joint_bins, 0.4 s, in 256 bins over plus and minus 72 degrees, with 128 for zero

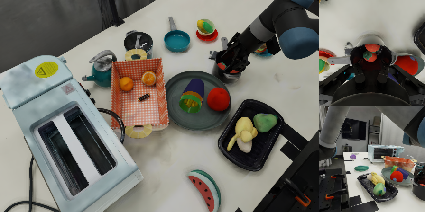R joints -223 -58 94 -125 -67 88, 626 -264 73, 24 29 -92, -76 65 0, 55. Camera 410 249 677, 35 -30 -89, -65 -76 0

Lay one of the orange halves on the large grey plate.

126 122 125 137 128 126 165
